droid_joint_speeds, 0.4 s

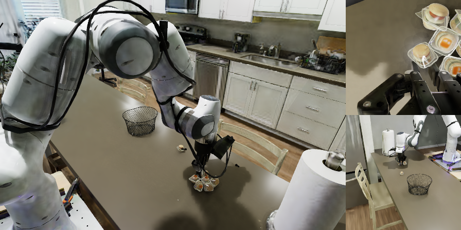R joints -28 32 16 -120 -19 150 -97, 561 -112 23, -2 -2 -100, -98 -18 2, 22. Camera -17 -489 663, 63 61 -48, 71 -70 4

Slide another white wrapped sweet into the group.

[-0.01, 0.00, 0.01, -0.01, 0.00, 0.01, -0.02, 0.75]
